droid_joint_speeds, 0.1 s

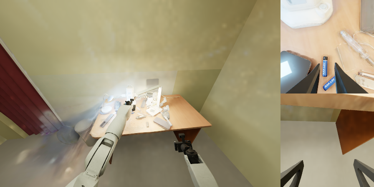R joints 13 -8 -1 104 1 -40 -1, 544 -296 -63, 78 -11 -62, 0 -99 17, 89. L joints 44 9 -23 -51 25 52 -5, 874 163 45, 62 -9 -78, -14 -99 0, 26. Torso joints -367. Base. Camera 150 62 686, 86 1 -51, 1 -100 0

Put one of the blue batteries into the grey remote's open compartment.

[0.00, 0.00, 0.00, 0.00, 0.00, 0.00, 0.00, 0.01, 0.00, 0.00, -0.02, 0.03, 0.00, -0.07, 0.00, 0.71, 0.000, 0.000, 0.000, 0.00]
